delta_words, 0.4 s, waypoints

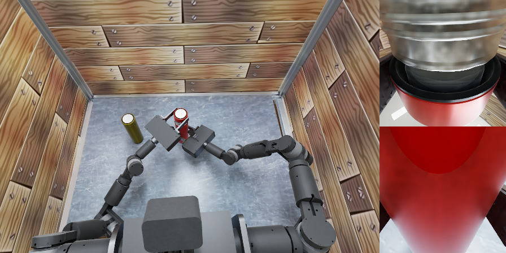R -50 1007 535, -73 27 63, 65 0 76, 65. L -51 853 535, 71 -21 68, -69 0 72, 68. Camera 1117, -1 87 49, 100 1 0

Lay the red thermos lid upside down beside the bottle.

R close 13 L up 8 tipaway 0 close 16
